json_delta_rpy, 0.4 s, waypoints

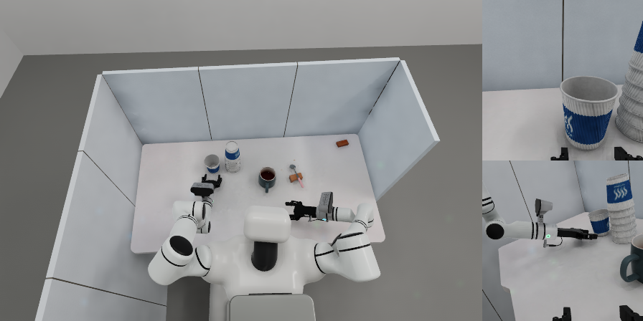R 288 -139 82, 26 88 -40, 89 -38 -25, 62. L 493 204 21, 91 -7 -42, -8 -100 0, 62. Camera -159 49 1299, 50 1 -86, -2 -100 -2

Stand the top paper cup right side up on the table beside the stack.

{"left": {"position": {"x": -29.2, "y": 4.4, "z": 37.9}, "rotation": {"roll": 0.0, "pitch": -0.7, "yaw": 0.2}}}
